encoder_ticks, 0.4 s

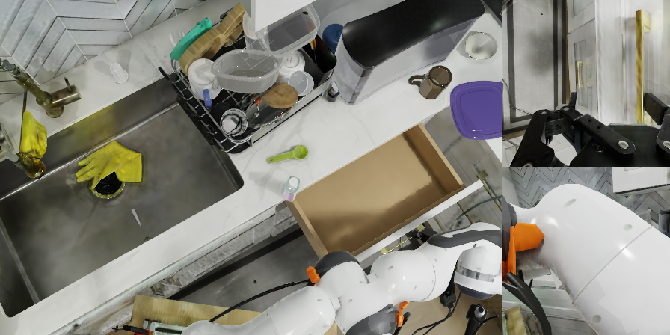R joints -46 63 -25 -72 55 96 -39, 400 -501 71, 28 55 -78, 66 48 58, 87. Camera 151 -42 1692, 25 4 -97, 15 -99 0
1528,2760,1761,1231,2670,3138,1606,87

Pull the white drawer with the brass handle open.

1531,2769,1754,1241,2645,3140,1595,87
